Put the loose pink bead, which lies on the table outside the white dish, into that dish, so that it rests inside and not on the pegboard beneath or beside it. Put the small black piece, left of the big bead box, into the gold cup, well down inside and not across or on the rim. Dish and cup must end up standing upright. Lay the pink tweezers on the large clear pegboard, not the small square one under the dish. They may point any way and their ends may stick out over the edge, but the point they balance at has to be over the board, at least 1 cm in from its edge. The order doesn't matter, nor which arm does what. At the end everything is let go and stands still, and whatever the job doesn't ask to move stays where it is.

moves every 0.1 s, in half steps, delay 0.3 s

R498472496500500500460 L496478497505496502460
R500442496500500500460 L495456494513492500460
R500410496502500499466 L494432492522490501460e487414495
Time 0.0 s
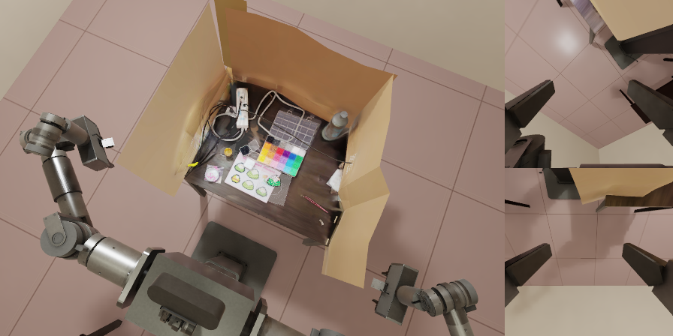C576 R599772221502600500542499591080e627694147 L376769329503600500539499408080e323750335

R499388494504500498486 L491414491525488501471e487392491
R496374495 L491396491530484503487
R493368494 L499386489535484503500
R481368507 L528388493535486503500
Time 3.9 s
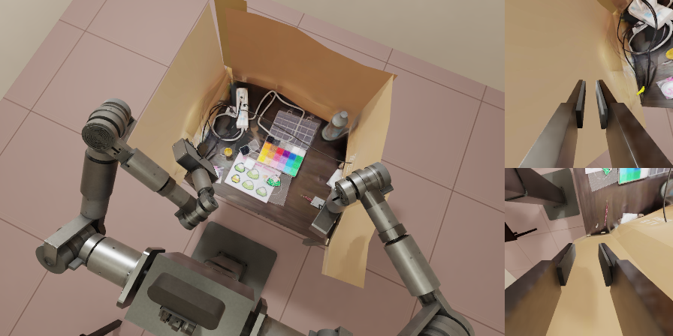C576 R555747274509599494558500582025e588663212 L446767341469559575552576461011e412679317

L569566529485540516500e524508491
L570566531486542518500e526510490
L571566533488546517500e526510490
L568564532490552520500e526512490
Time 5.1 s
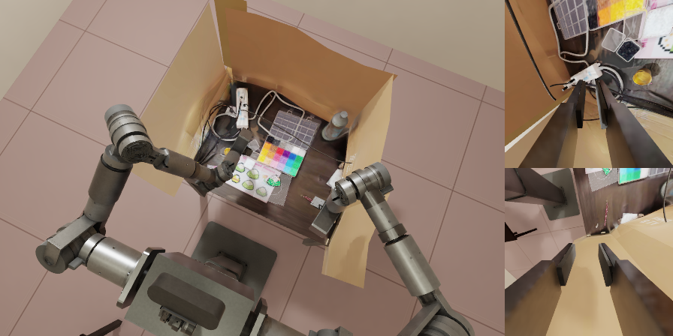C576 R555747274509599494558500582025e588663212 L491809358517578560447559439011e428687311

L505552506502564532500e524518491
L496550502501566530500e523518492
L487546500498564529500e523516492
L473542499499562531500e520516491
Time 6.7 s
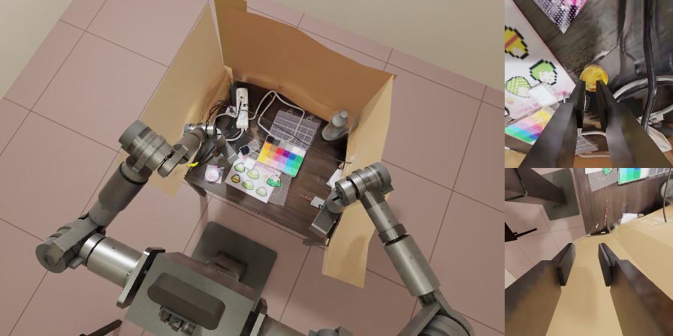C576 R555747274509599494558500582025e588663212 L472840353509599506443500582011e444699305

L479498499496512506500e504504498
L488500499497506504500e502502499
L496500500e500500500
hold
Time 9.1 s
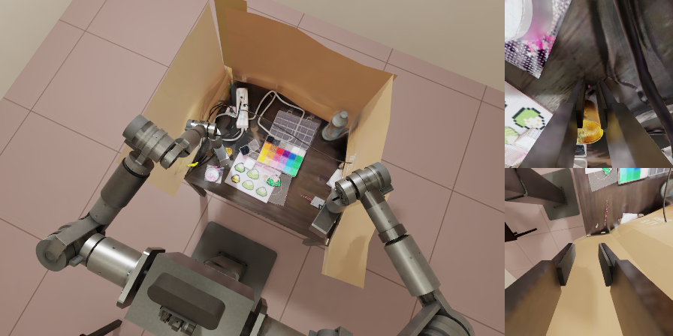C576 R555747274509599494558500582025e588663212 L464851352500600500458500591011e442708313

L502504499
L500500500
L500500500
L503498496
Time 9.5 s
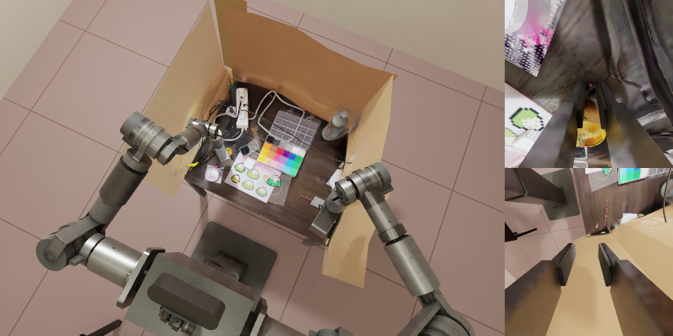C576 R555747274509599494558500582025e588663212 L465852352500600500458500591011e440708316

L501494497
hold
hold
hold
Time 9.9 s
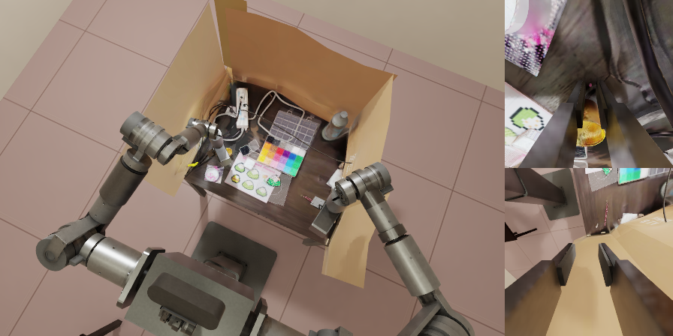C576 R555747274509599494558500582025e588663212 L465852352500600500458500591011e440708316

L497500499
L496502497
hold
Le491498509
Le491498509
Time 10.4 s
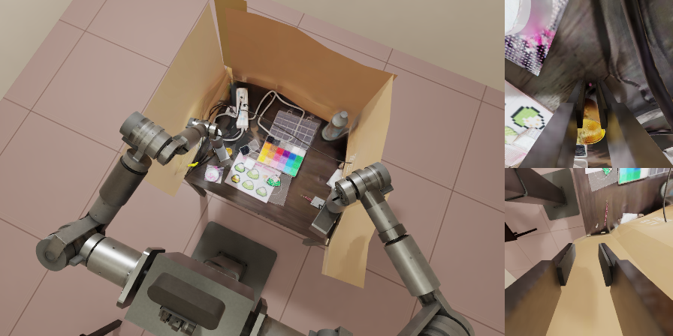C576 R555747274509599494558500582025e588663212 L465852352500600500458500591011e440708316

hold
hold
hold
L500498500
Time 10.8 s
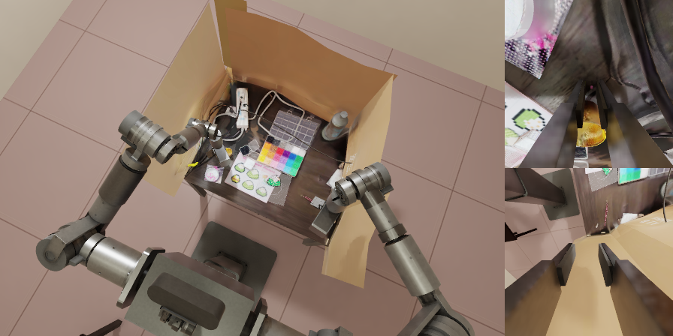C576 R555747274509599494558500582025e588663212 L464852352499600500458500591011e439707316

hold
L500498500500500500495
L500500500500500500495e493498508
L500500500500500500496e493498508
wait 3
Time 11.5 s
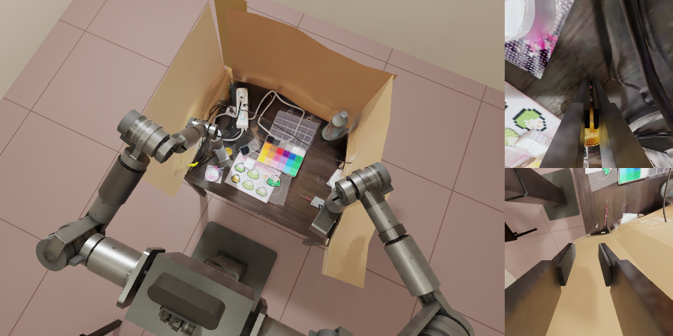C576 R555747274509599494558500582025e588663212 L464852352499600500458500591002e439707317

hold
L500486500500500500506
L500472500
L501444502
L501422502e473440490
L503448505e477460498
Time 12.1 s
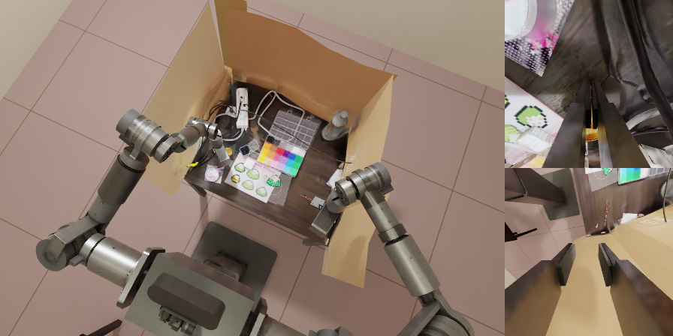C576 R555747274509599494558500582025e588663212 L465850352500600500458500591001e438705317

L504482505
hold
hold
hold
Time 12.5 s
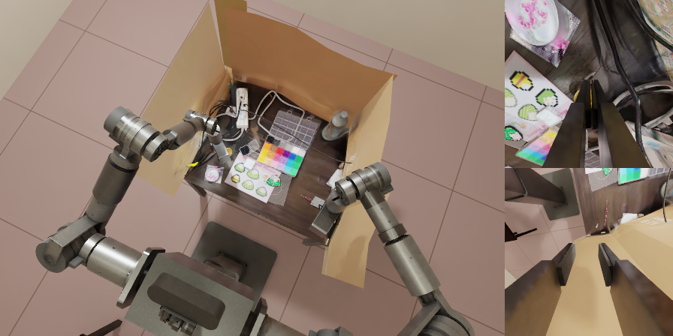C576 R555747274509599494558500582025e588663212 L464839352500600500458500591001e434697315

L498502487500494500500e502496495
L492508455499478498500e504484485
L478510420498462496500e506472471
L462508405498454501500e507466463
L453504414500456504500e506470466
L465500444502472504500e504478476
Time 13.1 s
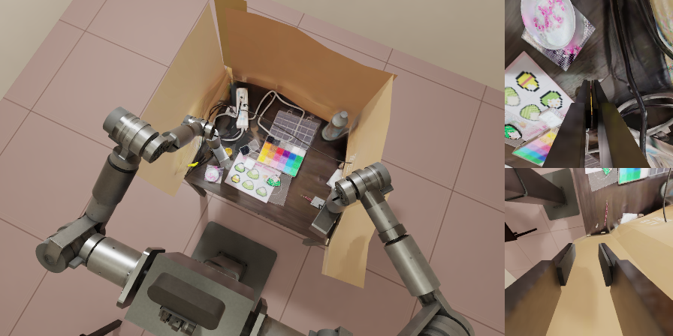C576 R555747274509599494558500582025e588663212 L463840346501600499446501584001e435695313

L484498476501490502500e501490488
L496500497
hold
hold
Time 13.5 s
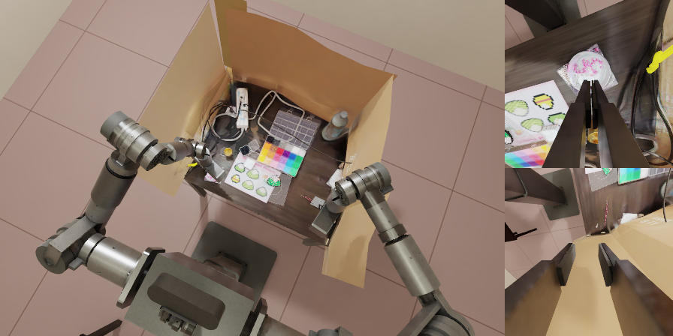C576 R555747274509599494558500582025e588663212 L456841331500600500426500567001e436690308

hold
L501516497
L502532495
L498536492
L500532496e493526528
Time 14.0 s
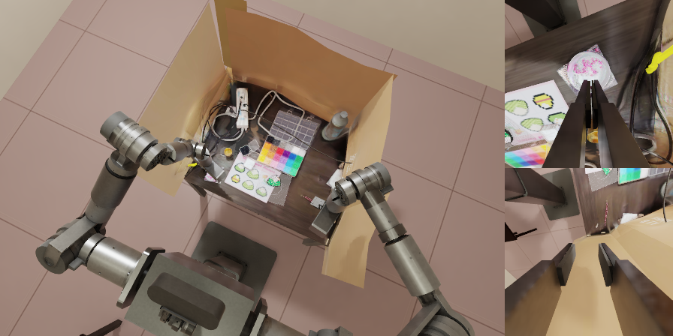C576 R555747274509599494558500582025e588663212 L455842331500600500426500567001e436690308

L500522496e490518525
L501514497
L500506500
hold
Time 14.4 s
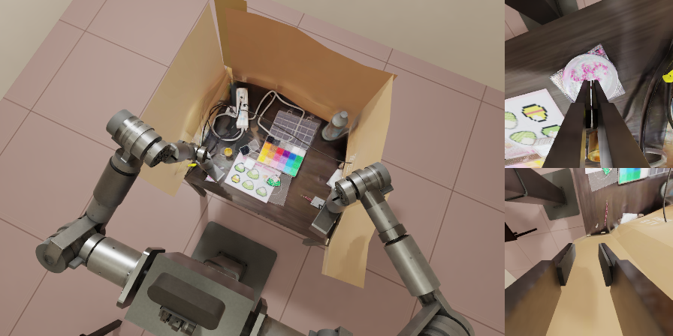C576 R555747274509599494558500582025e588663212 L455848330499600500426499567001e436695311

hold
hold
L500500500500500500514
L500500500500500500509
hold
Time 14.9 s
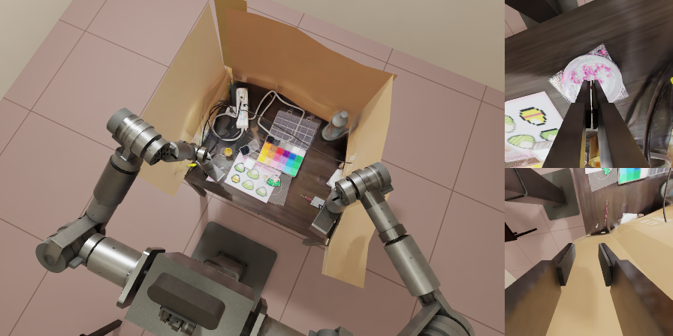C576 R555747274509599494558500582025e588663212 L456849330499600500426500567001e436696313

hold
hold
hold
hold
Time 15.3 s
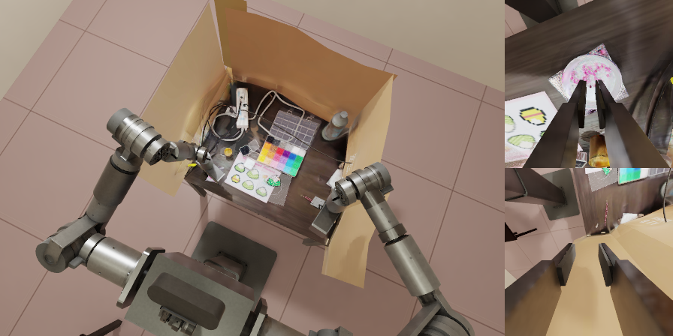C576 R555747274509599494558500582025e588663212 L456849330499600500426500567009e436696313

L502482499
L500462500
L502434504
L502414504
L503444507e475456485
L503482507e485486505
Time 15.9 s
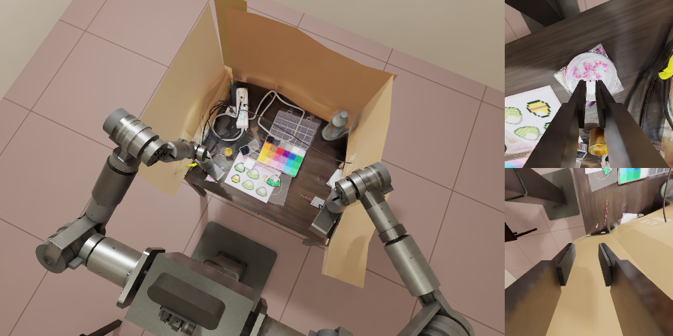C576 R555747274509599494558500582025e588663212 L456844330500600500426500567009e435692311

hold
hold
hold
L506502508e501504502
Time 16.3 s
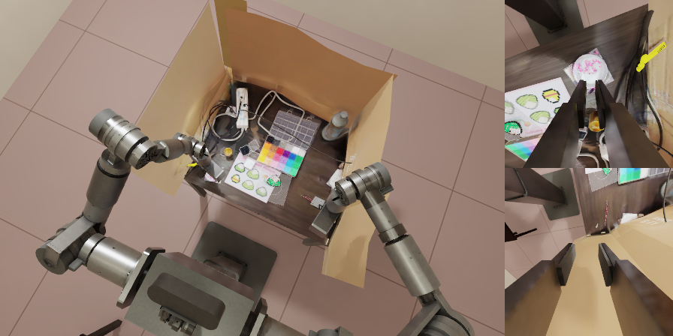C576 R555747274509599494558500582025e588663212 L455835330499600500426499567009e431685307

L524506528504496498500e509514505
L546508556510490498500e518524505
L566510575514486496500e528536502
L585510586516486492500e534546502
L598508591518484491500e538552500
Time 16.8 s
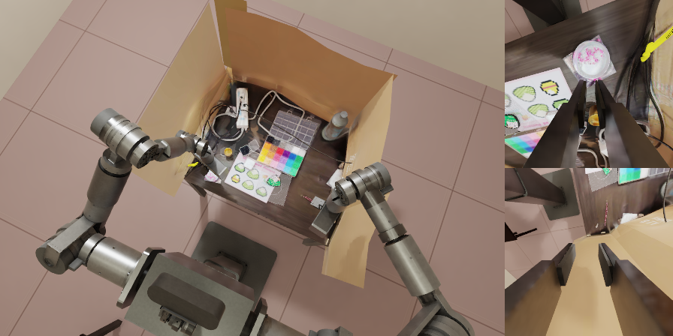C576 R555747274509599494558500582025e588663212 L459835333501600501425500566009e432686308

L606502589518482491500e538558500
L611498580517484490500e537560498
L611494567516486488500e535558495
L603492553516488488500e531552492
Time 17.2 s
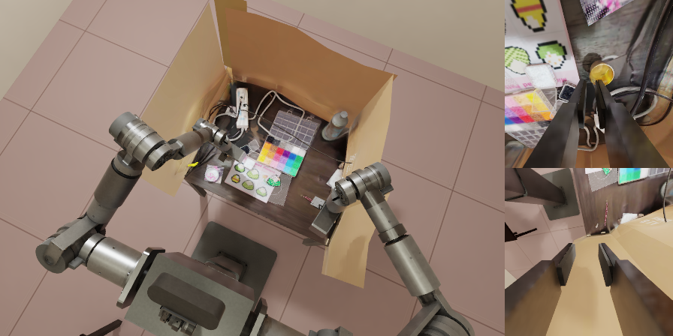C576 R555747274509599494558500582025e588663212 L479836354505599515416496554009e439696309

L589490538512490488500e525544493
L568490523508492489500e517534494
L539494513505496496500e511520495
L514500502e505510497
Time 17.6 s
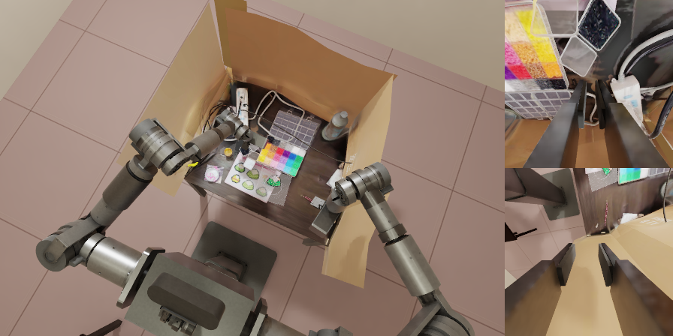C576 R555747274509599494558500582025e588663212 L501834368512595528410499543009e445707308

hold
hold
hold
hold
